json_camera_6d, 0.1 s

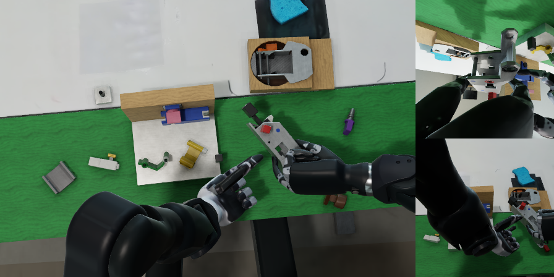R 150 25 1087, -42 -61 67, -82 57 0, 44, tips 6 91 174, 8 153 188, -6 94 121, -25 98 124, -43 98 120. L 85 38 1064, 72 -68 13, -10 8 99, 56, tips 4 107 165, 5 183 167, 14 113 108, 34 116 106, 51 119 104. Camera 1218, 0 -13 -99
{"right": {"position": [0.150, 0.025, 1.087], "rotation": [0.378, 0.555, 0.741, -0.824, 0.566, -0.003], "gripper": 0.044, "thumb": [0.006, 0.091, 0.174], "index": [0.008, 0.153, 0.188], "middle": [-0.006, 0.094, 0.121], "ring": [-0.025, 0.098, 0.124], "little": [-0.043, 0.098, 0.120]}, "left": {"position": [0.085, 0.038, 1.064], "rotation": [0.690, 0.724, 0.010, -0.101, 0.083, 0.991], "gripper": 0.056, "thumb": [0.004, 0.107, 0.165], "index": [0.005, 0.183, 0.167], "middle": [0.014, 0.113, 0.108], "ring": [0.034, 0.116, 0.106], "little": [0.051, 0.119, 0.104]}}

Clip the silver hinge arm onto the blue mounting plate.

{"right": {"position": [0.150, 0.025, 1.087], "rotation": [0.379, 0.555, 0.740, -0.825, 0.566, -0.002], "gripper": 0.000, "thumb": [0.006, 0.091, 0.174], "index": [0.008, 0.152, 0.188], "middle": [-0.006, 0.094, 0.121], "ring": [-0.025, 0.098, 0.124], "little": [-0.043, 0.098, 0.120]}, "left": {"position": [0.090, 0.037, 1.066], "rotation": [0.646, 0.760, 0.067, -0.143, 0.035, 0.989], "gripper": 0.062, "thumb": [0.004, 0.107, 0.165], "index": [0.005, 0.183, 0.167], "middle": [0.014, 0.113, 0.108], "ring": [0.034, 0.116, 0.106], "little": [0.051, 0.119, 0.104]}}
